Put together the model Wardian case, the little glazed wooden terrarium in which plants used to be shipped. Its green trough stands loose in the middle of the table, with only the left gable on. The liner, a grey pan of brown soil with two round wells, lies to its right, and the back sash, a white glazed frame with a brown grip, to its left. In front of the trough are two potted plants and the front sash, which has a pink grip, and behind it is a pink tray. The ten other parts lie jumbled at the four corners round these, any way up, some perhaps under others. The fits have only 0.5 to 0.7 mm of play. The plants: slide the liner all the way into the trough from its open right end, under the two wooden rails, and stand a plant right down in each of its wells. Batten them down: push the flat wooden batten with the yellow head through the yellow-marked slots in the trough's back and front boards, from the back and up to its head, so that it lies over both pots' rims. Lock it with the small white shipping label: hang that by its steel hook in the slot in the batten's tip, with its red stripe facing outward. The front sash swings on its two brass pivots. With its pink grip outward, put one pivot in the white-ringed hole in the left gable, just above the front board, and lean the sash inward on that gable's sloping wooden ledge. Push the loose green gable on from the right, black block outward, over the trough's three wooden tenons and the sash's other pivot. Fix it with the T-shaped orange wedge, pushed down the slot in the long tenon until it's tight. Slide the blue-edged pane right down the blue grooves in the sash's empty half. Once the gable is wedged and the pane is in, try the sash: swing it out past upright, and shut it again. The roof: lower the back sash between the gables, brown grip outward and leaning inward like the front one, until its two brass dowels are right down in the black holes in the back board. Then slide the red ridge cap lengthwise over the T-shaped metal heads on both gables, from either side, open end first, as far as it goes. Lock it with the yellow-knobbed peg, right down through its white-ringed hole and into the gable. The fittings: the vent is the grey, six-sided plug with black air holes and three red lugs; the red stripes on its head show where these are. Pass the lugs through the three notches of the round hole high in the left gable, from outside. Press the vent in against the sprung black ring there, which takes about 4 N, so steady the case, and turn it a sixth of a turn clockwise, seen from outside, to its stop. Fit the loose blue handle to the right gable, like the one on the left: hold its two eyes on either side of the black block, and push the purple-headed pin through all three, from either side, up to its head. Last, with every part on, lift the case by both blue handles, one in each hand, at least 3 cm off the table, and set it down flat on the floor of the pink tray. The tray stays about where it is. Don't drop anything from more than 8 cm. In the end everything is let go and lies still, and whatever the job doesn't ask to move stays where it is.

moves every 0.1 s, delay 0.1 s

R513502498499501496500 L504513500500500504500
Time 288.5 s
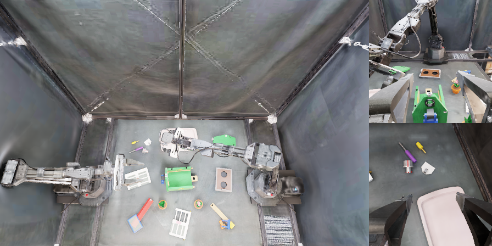C564 R474778353433566533528481594062 L452743303600498506506498400062

R526504497498501492500 L508527500499500508500
R535501494498501490500 L510538500499500511500
R538494494498501491500 L509541500500500512500
R538494492498501491500 L508542500500500513500
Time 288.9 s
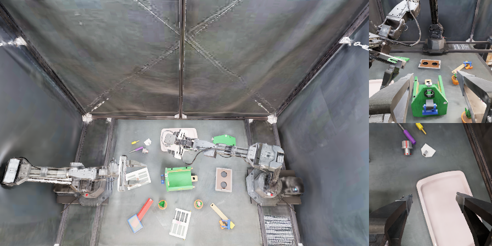C564 R485783351442575532526480595062 L455754303599509506506498400062

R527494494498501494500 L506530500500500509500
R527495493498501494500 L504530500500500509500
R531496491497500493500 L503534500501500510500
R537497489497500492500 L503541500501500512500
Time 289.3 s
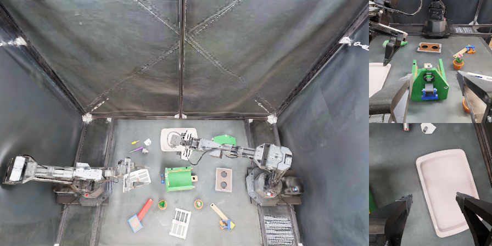C564 R495784349451582529524481595062 L457765303597522507507497400062

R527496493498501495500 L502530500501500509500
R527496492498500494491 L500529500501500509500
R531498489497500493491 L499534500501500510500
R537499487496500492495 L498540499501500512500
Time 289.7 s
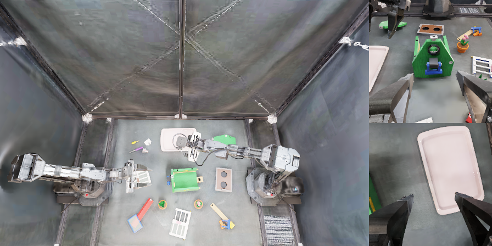C564 R506785346459587526522482596054 L457777304593535508509498400062

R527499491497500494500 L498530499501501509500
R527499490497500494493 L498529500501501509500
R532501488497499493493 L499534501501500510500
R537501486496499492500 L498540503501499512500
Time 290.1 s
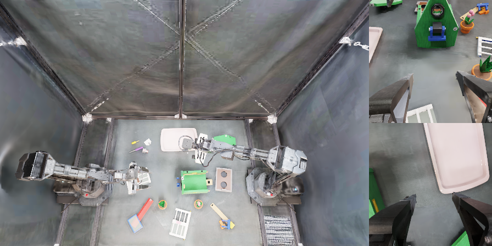C564 R517787342468592522520484597048 L457789304588548507508500400062

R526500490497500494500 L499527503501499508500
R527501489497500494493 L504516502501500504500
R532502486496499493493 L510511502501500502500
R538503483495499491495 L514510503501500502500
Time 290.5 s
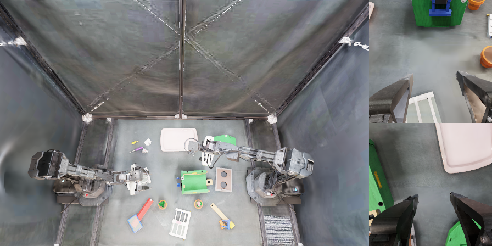C564 R526788339475595519518486597043 L457798304582556508509501400062

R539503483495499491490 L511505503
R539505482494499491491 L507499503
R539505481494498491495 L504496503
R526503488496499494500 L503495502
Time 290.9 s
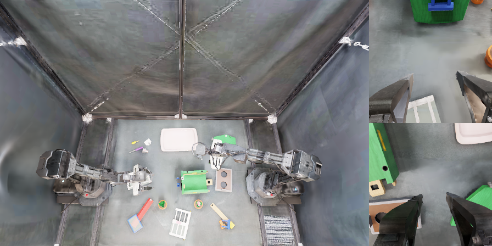C564 R541790332486598511515491598032 L459801304581559507508501400062

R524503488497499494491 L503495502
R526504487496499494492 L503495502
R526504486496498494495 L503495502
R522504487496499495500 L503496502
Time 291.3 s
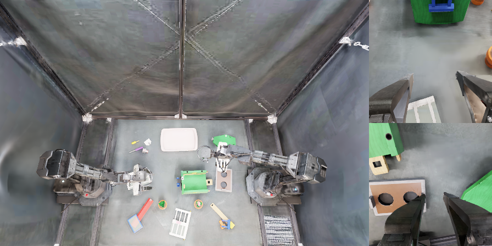C564 R549791329492599508513493599024 L459801305581558508509501400062

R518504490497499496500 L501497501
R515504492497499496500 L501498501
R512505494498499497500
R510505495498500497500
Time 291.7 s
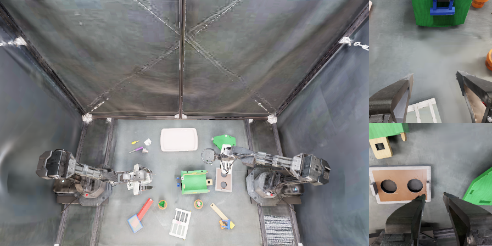C564 R555792326497600504512496599023 L460800305582557508509501400062

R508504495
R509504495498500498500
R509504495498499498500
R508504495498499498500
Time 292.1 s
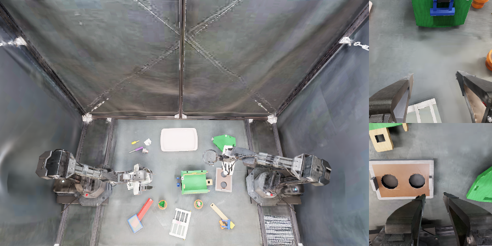C564 R557793324499600503512498599023 L460800305582557508509501400062

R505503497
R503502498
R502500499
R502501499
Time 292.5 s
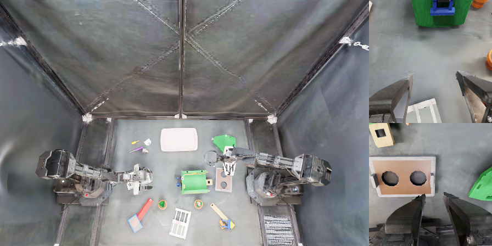C564 R558794324500600502511498599023 L460800305582557508509501400062

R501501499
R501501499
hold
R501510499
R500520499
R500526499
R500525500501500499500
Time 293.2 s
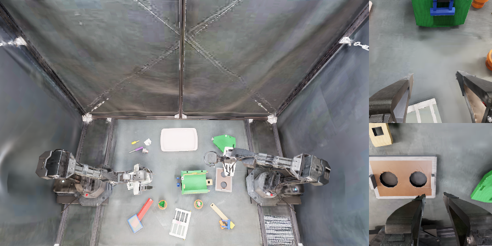C564 R559799324500600502511498599023 L460800305582557508509501400062

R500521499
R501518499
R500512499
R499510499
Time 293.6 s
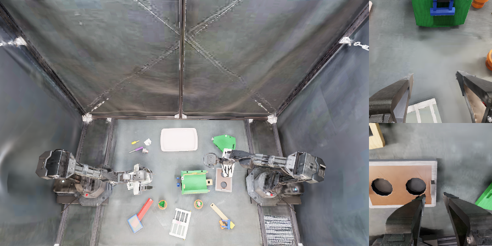C564 R559805324500600502512498599023 L460800305582557508509501400062

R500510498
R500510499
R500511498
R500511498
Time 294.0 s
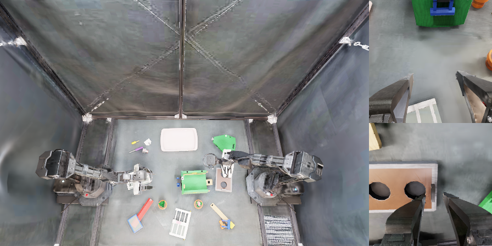C564 R559807324500600502512498599023 L460800305582557508509501400062

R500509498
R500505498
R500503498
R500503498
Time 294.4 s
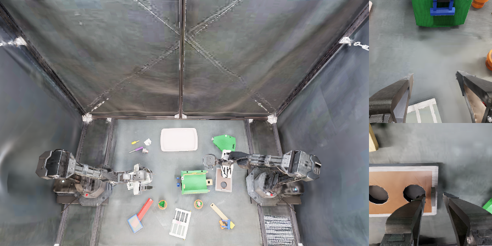C564 R559809324500600502512498599023 L460800305582557508509501400062

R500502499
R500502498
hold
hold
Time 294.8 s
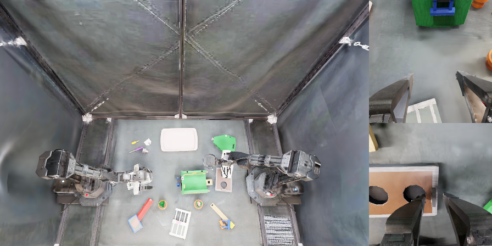C564 R559809324501600502512498599023 L460800305582557508509501400062

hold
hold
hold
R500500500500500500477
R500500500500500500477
